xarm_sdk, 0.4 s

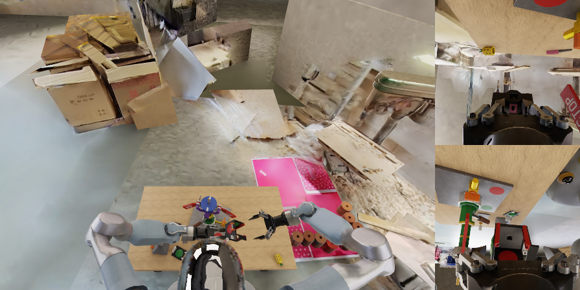R 373 -203 565, -11 90 -43, -99 -14 -3, 96. L 368 -90 514, 3 -99 -16, 100 4 -4, 28. Camera -59 1 1676, 68 -3 -74, -1 -100 2
right.set_servo_cartesian([373.3, -203.1, 565.3, -176.3, 64.7, -78.9])
right.set_gripper_position(785)
left.set_servo_cartesian([368.0, -90.5, 514.3, -167.4, 80.7, 104.6])
left.set_gripper_position(230)

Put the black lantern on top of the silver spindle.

right.set_servo_cartesian([374.6, -192.3, 555.4, -180.8, 67.7, -86.3])
right.set_gripper_position(788)
left.set_servo_cartesian([369.1, -90.6, 516.3, -168.1, 80.8, 104.1])
left.set_gripper_position(75)
